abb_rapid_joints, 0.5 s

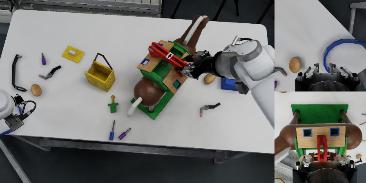R joints 86 58 -136 90 -70 14 39, 589 -166 270, 38 52 -77, -81 59 0, 41. L joints -39 -17 82 -101 25 -15 68, 488 449 54, 26 23 -94, -65 76 0, 27. Camera 184 -41 1081, 35 1 -94, 4 -100 0
T_ROB_R: MoveAbsJ [86.4,57.5,-136.4,89.7,-70.1,13.6,38.5], vmax, fine, tool0;
T_ROB_R: g_MoveTo 40.8;
T_ROB_L: MoveAbsJ [-38.7,-17.2,82.2,-101.0,25.3,-15.1,67.6], vmax, fine, tool0;
T_ROB_L: g_MoveTo 26.6;

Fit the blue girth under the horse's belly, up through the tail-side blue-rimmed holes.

T_ROB_R: g_MoveTo 41.4;
T_ROB_L: MoveAbsJ [-36.0,-18.6,83.5,-98.5,26.9,-13.8,63.9], vmax, fine, tool0;
T_ROB_L: g_MoveTo 25.7;
